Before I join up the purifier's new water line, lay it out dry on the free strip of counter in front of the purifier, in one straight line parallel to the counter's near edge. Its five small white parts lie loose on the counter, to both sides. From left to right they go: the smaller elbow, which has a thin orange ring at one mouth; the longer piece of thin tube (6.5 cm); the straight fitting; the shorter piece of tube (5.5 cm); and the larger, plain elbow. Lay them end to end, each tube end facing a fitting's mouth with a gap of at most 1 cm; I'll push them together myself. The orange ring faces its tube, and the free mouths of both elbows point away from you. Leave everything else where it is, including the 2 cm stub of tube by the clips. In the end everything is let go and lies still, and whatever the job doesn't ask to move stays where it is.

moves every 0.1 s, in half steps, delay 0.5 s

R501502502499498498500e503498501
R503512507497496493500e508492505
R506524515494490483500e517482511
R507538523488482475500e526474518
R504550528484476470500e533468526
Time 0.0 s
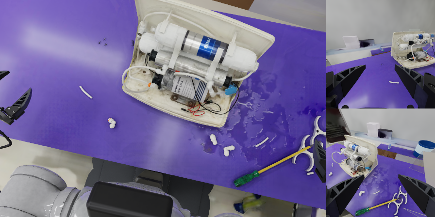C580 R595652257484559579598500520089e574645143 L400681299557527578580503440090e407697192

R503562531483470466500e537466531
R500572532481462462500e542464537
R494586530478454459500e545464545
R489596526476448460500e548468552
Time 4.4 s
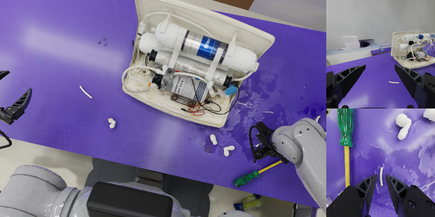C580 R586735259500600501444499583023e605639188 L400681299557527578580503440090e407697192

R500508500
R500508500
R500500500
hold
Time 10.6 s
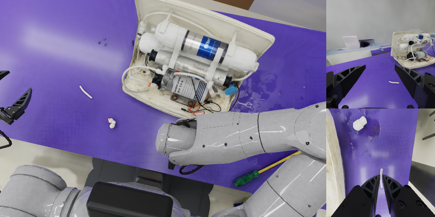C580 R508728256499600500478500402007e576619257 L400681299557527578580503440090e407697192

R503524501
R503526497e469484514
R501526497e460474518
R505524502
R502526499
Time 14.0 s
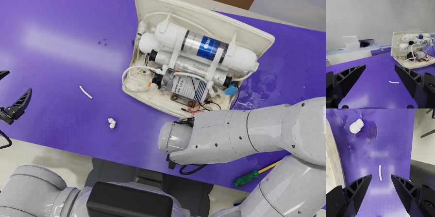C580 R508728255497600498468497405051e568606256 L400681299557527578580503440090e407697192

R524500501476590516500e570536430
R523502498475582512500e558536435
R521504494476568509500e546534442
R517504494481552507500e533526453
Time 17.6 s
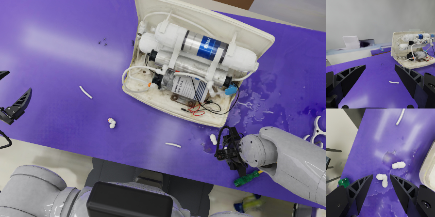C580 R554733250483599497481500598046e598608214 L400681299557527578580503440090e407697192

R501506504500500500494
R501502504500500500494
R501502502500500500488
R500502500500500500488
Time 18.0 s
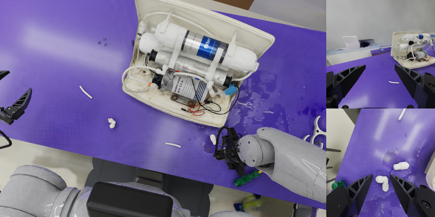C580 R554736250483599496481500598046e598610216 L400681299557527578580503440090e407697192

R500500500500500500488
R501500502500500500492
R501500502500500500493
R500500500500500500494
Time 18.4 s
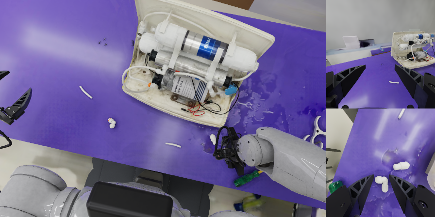C580 R554737250483599497481500598039e599611217 L400681299557527578580503440090e407697192

R499500498500500500504
R499466498
R499432498
R501448502
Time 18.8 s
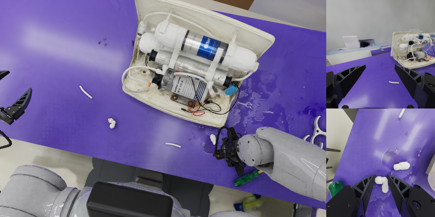C580 R554737251483599497481500598031e599611217 L400681299557527578580503440090e407697192

R503482501
hold
hold
hold
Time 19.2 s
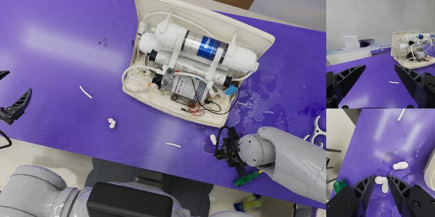C580 R554733250483598496482501598031e598609215 L400681299557527578580503440090e407697192

hold
hold
R497500503503496501500e501500502
R490500508505486502500e500502506
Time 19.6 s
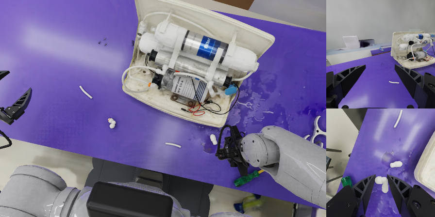C580 R554728250483599497481500598031e597605211 L400681299557527578580503440090e407697192

R480500516510470503500e501504515
R467500521512454504500e500508523
R457500521513440506500e500510528
R448498516514432508500e500510532
R447498512516426507500e498512533
R445500506516420507500e498514535
R447500501513418506500e499518537
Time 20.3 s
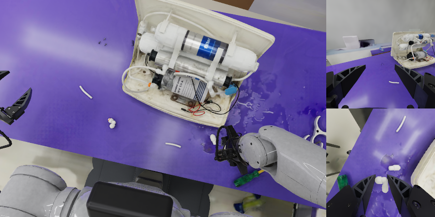C580 R551728252482598499467495594031e596605213 L400681299557527578580503440090e407697192

R454500496511420502500e498520535
R462500495511424500500e498520533
R468502495511430500500e497518531
R476502499510438498500e497518527
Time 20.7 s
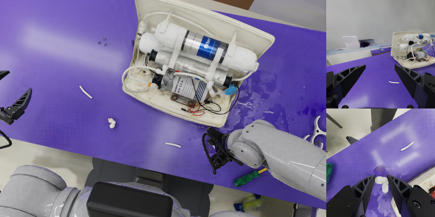C580 R540728255478597498421483559031e596608220 L400681299557527578580503440090e407697192

R480502499507450497500e498516522
R486502503507464497500e499514515
R493500503506478500500e499508509
R496500500503492501500e501502502
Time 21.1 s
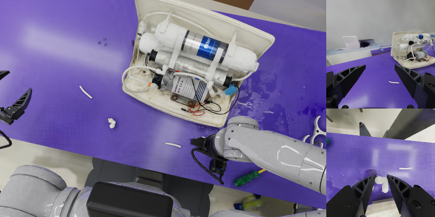C580 R533728254479598494403480513031e596611226 L400681299557527578580503440090e407697192

hold
hold
hold
hold
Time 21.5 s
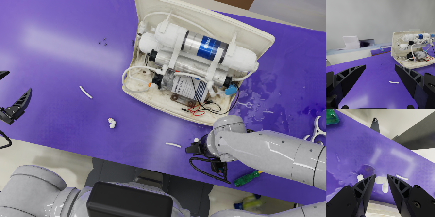C580 R530729254484598493404483478031e596614230 L400681299557527578580503440090e407697192

R497500503502492499500e493496509
R491498505505472496500e480486527
R486496508508444493500e463476549
R479496508508422488500e446470566
R480498503504410483500e429470577
R481500501503406480500e419474578
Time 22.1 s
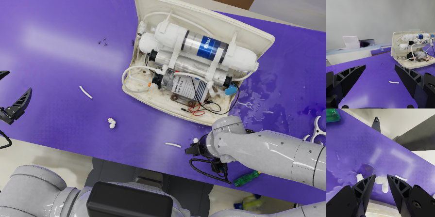C580 R530728254484598494404483477031e595613231 L400681299557527578580503440090e407697192

R485502501502408478500e414478572
R489502500500420477500e419486561
R493500503501438480500e433492547
R493500503502462489500e457496527
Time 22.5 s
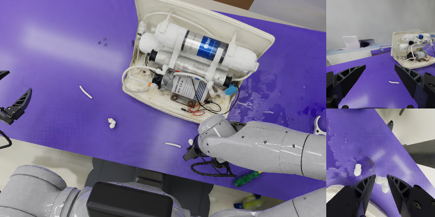C580 R526728255495600492428491432031e585609241 L400681299557527578580503440090e407697192

R496500501500484496500e481500512
hold
hold
hold
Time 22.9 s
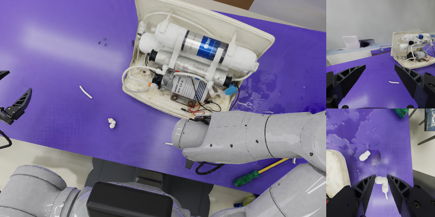C580 R525728255514599496475499403031e572605253 L400681299557527578580503440090e407697192

hold
R499512503
R501524502
R502524499e457490517
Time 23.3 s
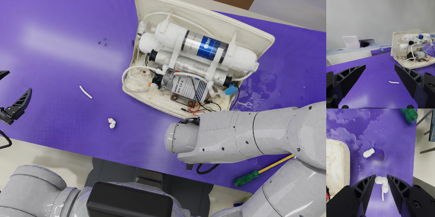C580 R525728255516599497482500402031e568605255 L400681299557527578580503440090e407697192

R504524499e446482516
R508522503
R504522500
R502514499
R502510499e472492506
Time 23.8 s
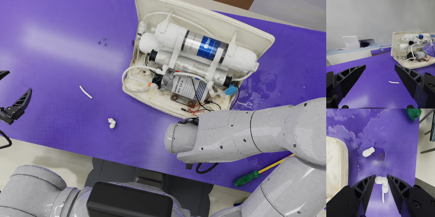C580 R524732254515599497482499402031e565606257 L400681299557527578580503440090e407697192

R501508502e468488506
R505504502
R503502501
hold
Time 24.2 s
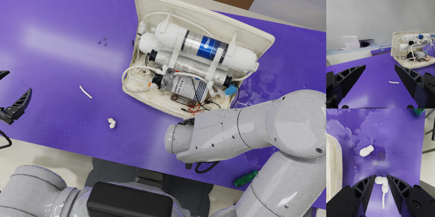C580 R524735255516599497483500402031e559605260 L400681299557527578580503440090e407697192

hold
R503500501500502500514e487494501
R503500503500502500510e487494501
R503500503501500497506
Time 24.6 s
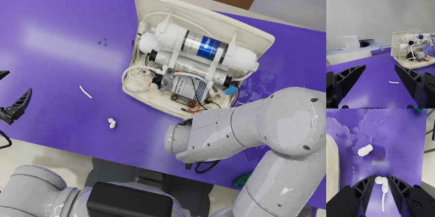C580 R524736254516599497483500401031e556604261 L400681299557527578580503440090e407697192

hold
hold
hold
R498466501
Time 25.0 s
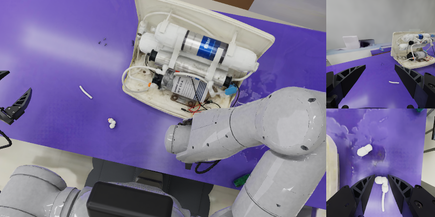C580 R525736255516599497482500402040e555604261 L400681299557527578580503440090e407697192

R498434501
R499450503
R498484501
R499498498
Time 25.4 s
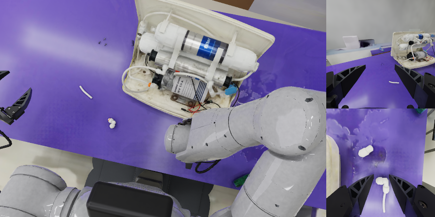C580 R525737255517598497482500402040e555602259 L400681299557527578580503440090e407697192

hold
hold
R506498500500520506500e525498486
R518498502502564521500e571498462
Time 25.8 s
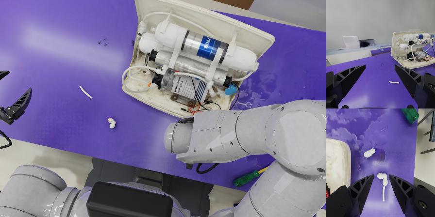C580 R525728255517598497482500402040e556596255 L400681299557527578580503440090e407697192

R528500506503598529500e603504439
R526500507502586523500e588508445
R514500503502540510500e542506471
R506500500501510504500
hold
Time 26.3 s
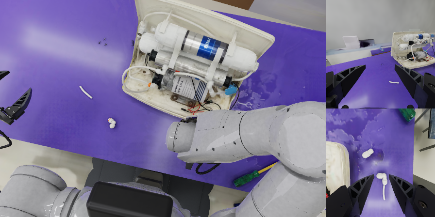C580 R525728255509599495463498407040e561596252 L400681299557527578580503440090e407697192

hold
hold
hold
R516502507502516499500e500494494
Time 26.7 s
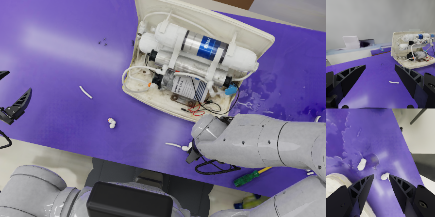C580 R528728256497600495432494427040e573597245 L400681299557527578580503440090e407697192

R552502523508552499500e506482476
R588502535514578497500e512474459
R586500529513568495500e512480463
R546500512505532496500e506492483
R513500501501508497500
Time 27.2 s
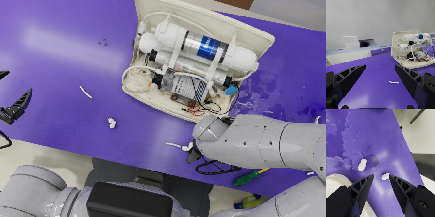C580 R529728256496600495429494430040e574596243 L400681299557527578580503440090e407697192

hold
hold
hold
hold
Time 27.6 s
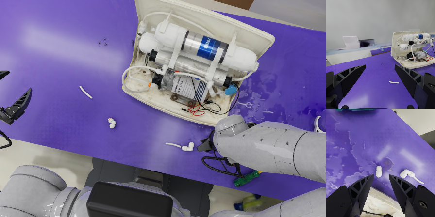C580 R542728262498600504407499462040e575593238 L400681299557527578580503440090e407697192

R501512502500502500494
R500524500500502500494
R500524500498502501492
R500524500500500500495
R499524503
R499524498
